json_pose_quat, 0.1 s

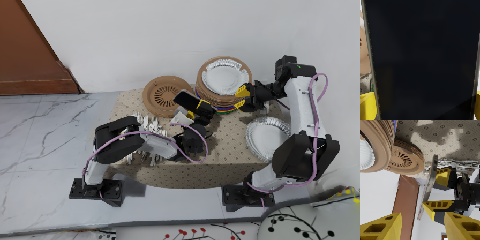R 289 -236 579, 21 68 -70, -98 13 -17, 40. L 300 -85 508, 100 -1 0, -1 -47 88, 86. Camera -172 -28 1167, 53 1 -85, 4 -100 1
{"right": {"position": [0.289, -0.236, 0.579], "rotation": [0.336, -0.633, 0.671, 0.189], "gripper": 0.040}, "left": {"position": [0.300, -0.085, 0.508], "rotation": [0.367, 0.610, 0.358, 0.604], "gripper": 0.086}}

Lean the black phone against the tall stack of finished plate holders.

{"right": {"position": [0.282, -0.225, 0.576], "rotation": [0.323, -0.582, 0.702, 0.254]}, "left": {"position": [0.296, -0.100, 0.536], "rotation": [0.406, 0.576, 0.369, 0.606], "gripper": 0.066}}
